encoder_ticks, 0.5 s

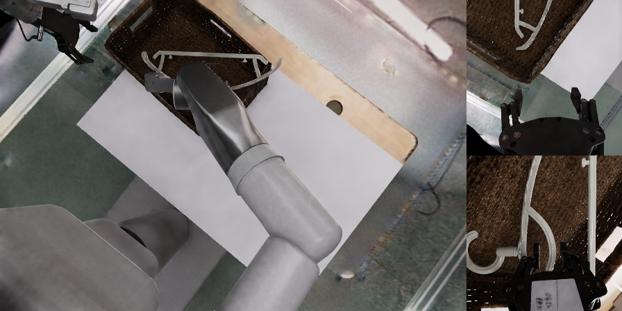R joints 77 -1 -110 -70 10 32 35, 466 132 83, 35 29 -89, 71 54 45, 29. L joints -105 94 115 -111 -34 42 -58, 335 358 206, 18 -31 -93, -83 -55 2, 69. Camera 277 -103 900, 8 6 -99, 61 -79 0
2923,2034,794,1247,2159,2415,2441,29,856,3113,3360,787,1664,2524,1393,69

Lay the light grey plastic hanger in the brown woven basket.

3003,2104,824,1088,2179,2490,2498,37,856,3113,3360,787,1664,2524,1393,70
